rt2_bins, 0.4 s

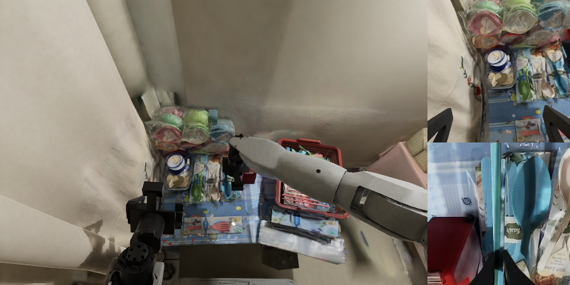R 551 -8 76, 0 -1 -100, 0 100 -1, 8. L 353 218 329, 81 5 -58, -2 -99 -12, 88. Base. Camera 158 60 889, 56 2 -83, 1 -100 -2

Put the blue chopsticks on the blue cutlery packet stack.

0 123 132 107 128 130 134 255 128 128 128 128 128 128 6 128 128 128
